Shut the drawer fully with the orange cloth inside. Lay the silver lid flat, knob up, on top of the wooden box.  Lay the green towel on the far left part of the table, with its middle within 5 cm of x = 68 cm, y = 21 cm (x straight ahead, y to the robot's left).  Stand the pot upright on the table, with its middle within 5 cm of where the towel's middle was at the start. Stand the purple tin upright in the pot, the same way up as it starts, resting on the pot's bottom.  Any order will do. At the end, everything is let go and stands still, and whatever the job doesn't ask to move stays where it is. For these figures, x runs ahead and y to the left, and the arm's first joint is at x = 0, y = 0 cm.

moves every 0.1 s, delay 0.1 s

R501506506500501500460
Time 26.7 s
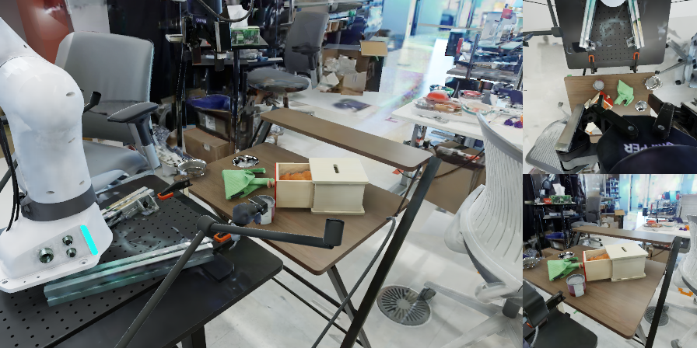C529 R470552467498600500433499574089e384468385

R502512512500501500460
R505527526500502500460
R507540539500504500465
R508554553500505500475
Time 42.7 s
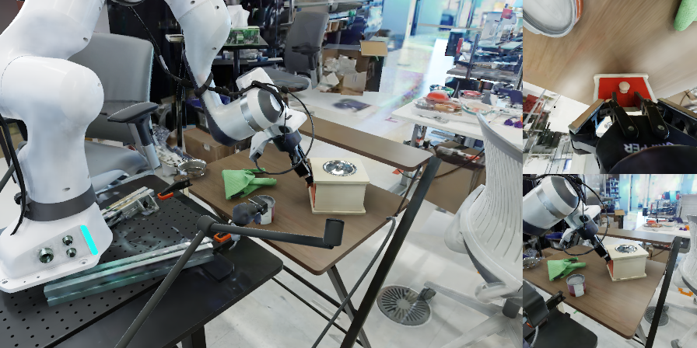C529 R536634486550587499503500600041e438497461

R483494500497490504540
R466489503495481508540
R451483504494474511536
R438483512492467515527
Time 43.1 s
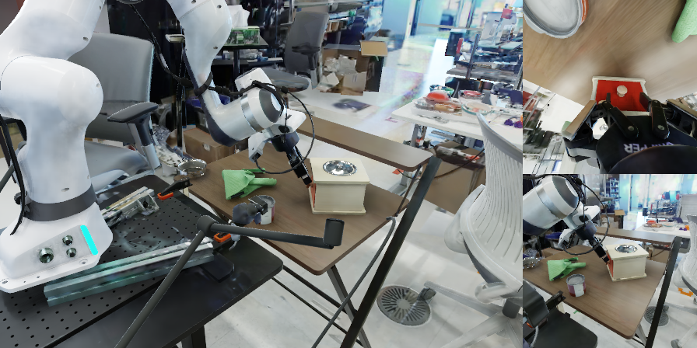C529 R533635488547588501492503600067e440495458

R431484517490464516517
R428486523488461517507
R428489525487459516500
R427494525487458517500
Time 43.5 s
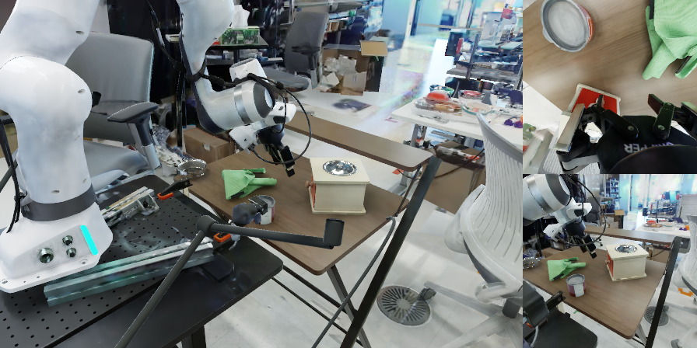C529 R519634495534594508462505592089e445488446

R427499524487458517500
R427503523486459518500
R429505523486460517500
R442504518488467515500
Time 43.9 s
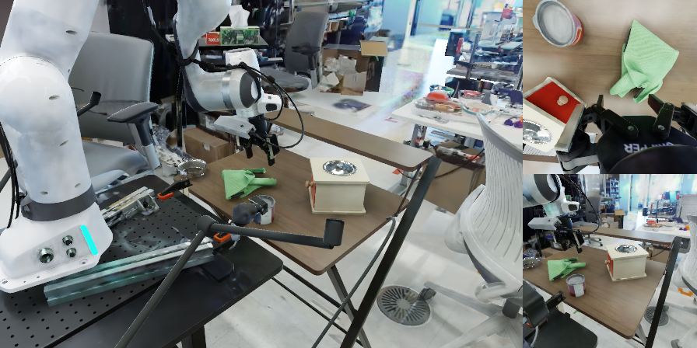C529 R498632507513599508423506564089e449485437

R453506515491474512500
R469508506493484509500
R480510498495491507500
R486509494496495506500
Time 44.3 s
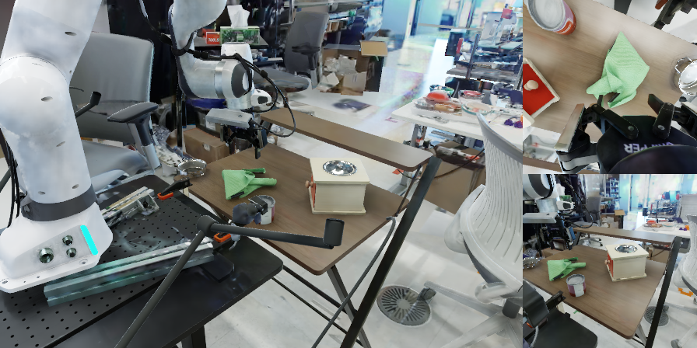C529 R487631513505600503410503544089e449485436

R488508493496497505500
R488507493496498504500
R487506494496498504500
R488504496497498503500
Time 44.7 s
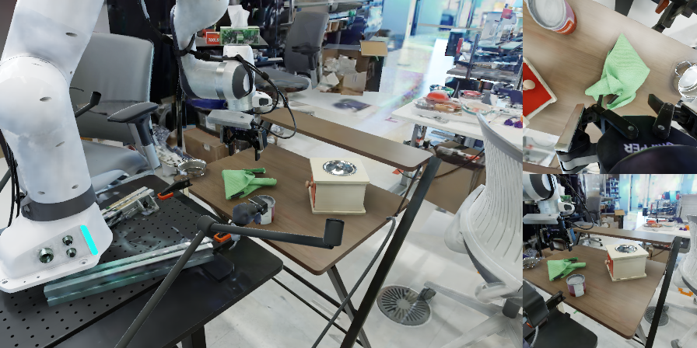C529 R487633513503600502409502541089e450486436

R491503498
R495501499
R498500499
hold
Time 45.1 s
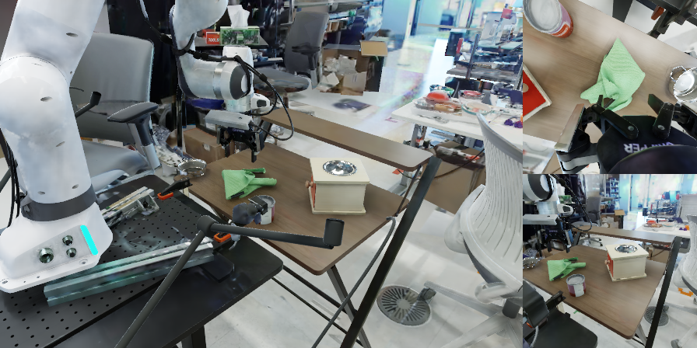C529 R483634512500600500408500539089e450486437

R502500498
R502500498
R502500498
R502499498
hold
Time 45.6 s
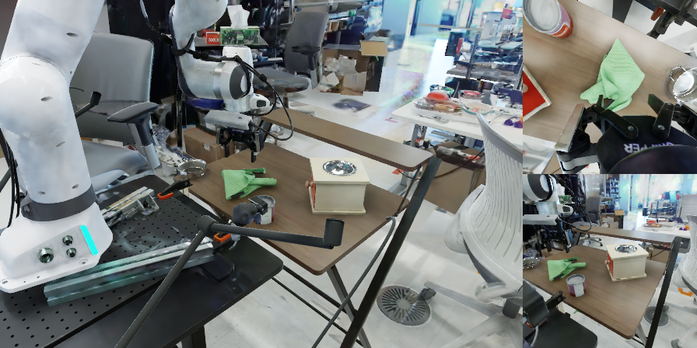C529 R483634512500600499408500539089e450486437

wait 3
R501504500501501500500
R501510501
R501519501501502500500
R500529503501503500500
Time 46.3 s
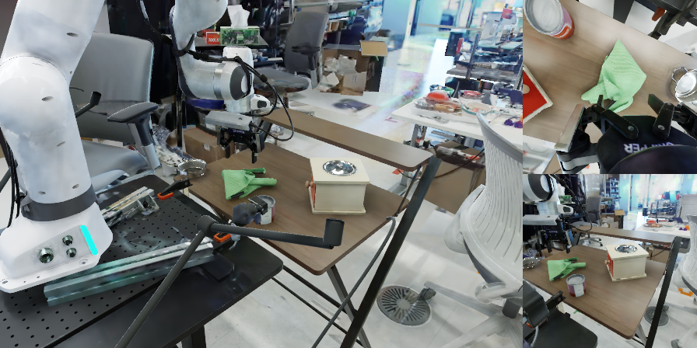C529 R484634511500600499408500540089e450487438

R500535505502503500500
R500538507502503500500
R501533508
R503528508
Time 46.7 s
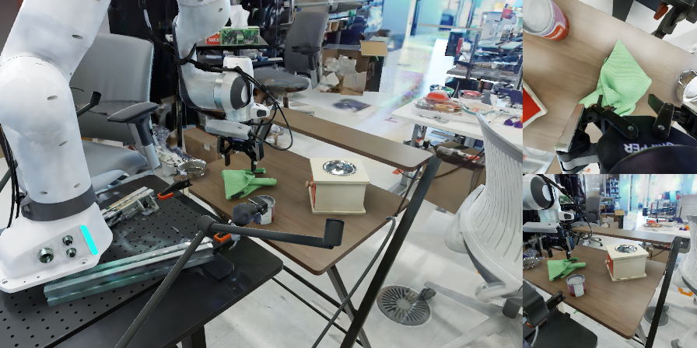C529 R483642510499600498409500541089e452490441

R503519508
R503512508
R503508507
R503506507
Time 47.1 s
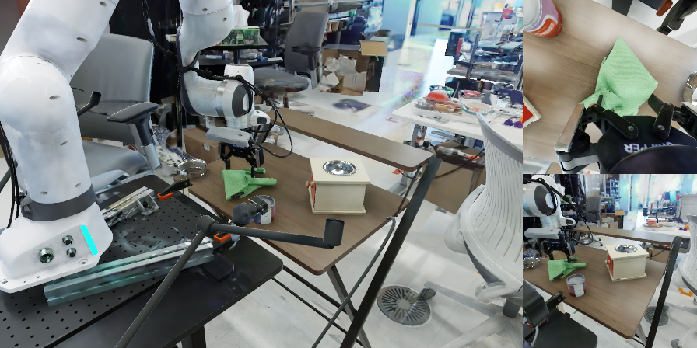C529 R483646511499600498409499541089e454493443

R502506506
R501506504
R500505503
R500503501
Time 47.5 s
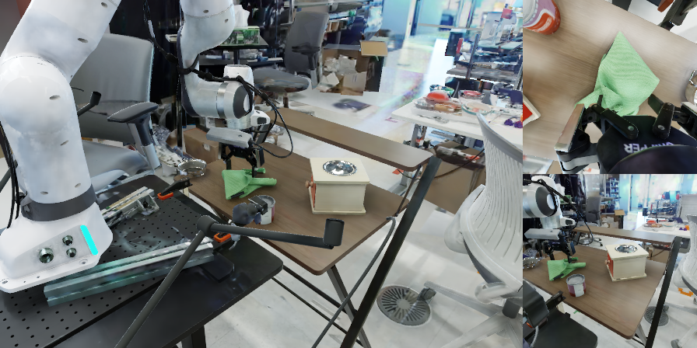C529 R484647512500600500409500542089e454494443

hold
hold
hold
hold
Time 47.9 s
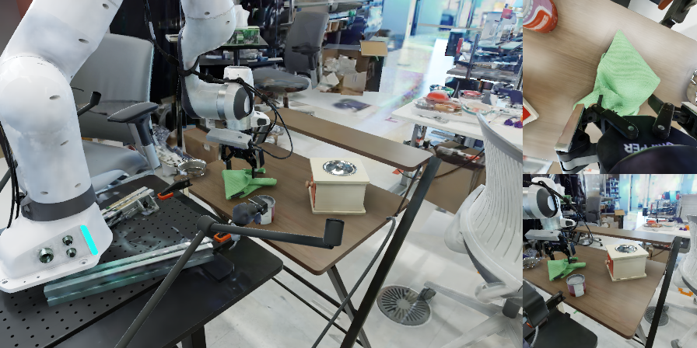C529 R484648512500600500409500542089e455495444

R500497499500499500460
R500495499500499500460
R500493499500499500460
R497493497499500501460
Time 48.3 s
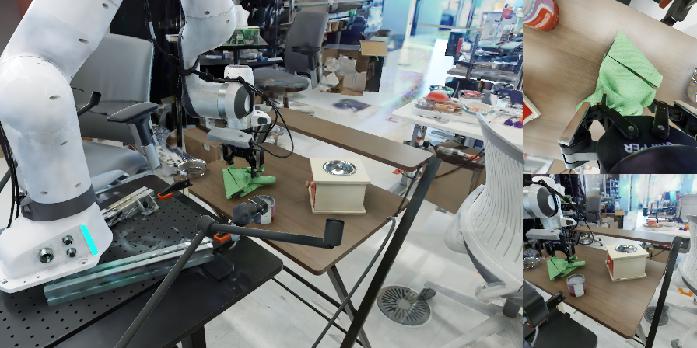C529 R485647513500600500409500542076e455494444

R496494496499500501460
R495494494499500502460
R494494493498500502460
R493493491498500502463
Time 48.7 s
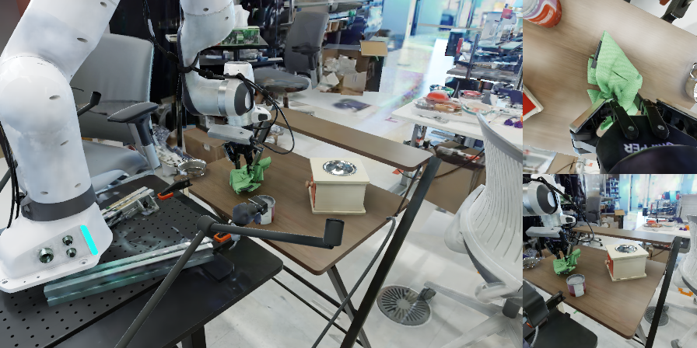C529 R486645514502600502409501542038e454493443

R493491492498500502463
R493489492498500502463
R493482492498500502490
R493474493498500502490
